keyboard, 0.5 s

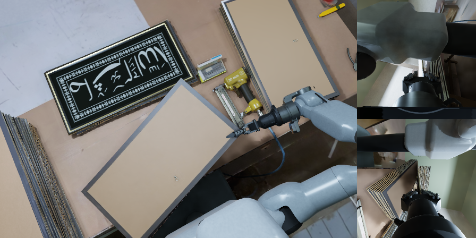R 184 1154 214, -91 20 -35, -15 -97 -18, 10. L -57 1231 -172, 13 -13 98, 21 97 10, 23. Camera 1363, 0 97 23, 100 0 0

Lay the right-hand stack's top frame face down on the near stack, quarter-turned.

R> d4 f24 w5 i5 l5 z49
